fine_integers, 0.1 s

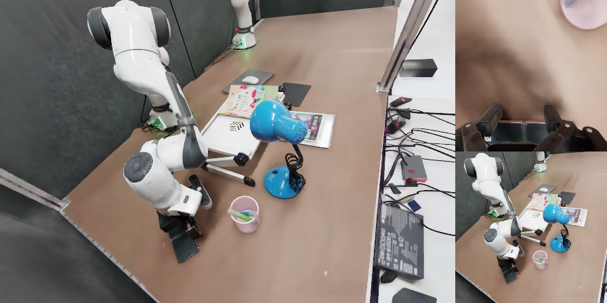R 481 -450 5, 0 1 -100, 85 -52 -1, 63. Camera 826 -547 642, -46 51 -73, 86 47 -21
48127,-44990,545,-27322,-15356,-6,6300

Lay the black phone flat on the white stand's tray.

48170,-45069,211,-27364,-15383,-24,6300
